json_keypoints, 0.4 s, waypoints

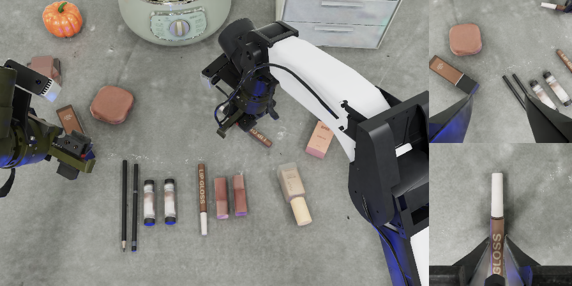R 437 -73 17, 8 9 -99, 72 -69 0, 12. L 315 192 178, 49 -26 -83, -49 -87 -1, 50. Camera 21 -10 703, 48 0 -88, -1 -100 0
{"right": {"points": [427.6, -83.4, 136.1, 425.5, -61.6, 17.0, 448.6, -83.5, 16.9]}, "left": {"points": [256.5, 223.4, 278.1, 298.3, 160.9, 178.2, 332.5, 222.3, 178.8]}}

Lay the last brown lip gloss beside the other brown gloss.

{"right": {"points": [426.4, -83.4, 159.9, 429.4, -65.2, 40.9, 444.0, -79.0, 40.9]}, "left": {"points": [256.6, 223.8, 278.3, 298.4, 160.9, 178.4, 333.0, 223.0, 179.2]}}
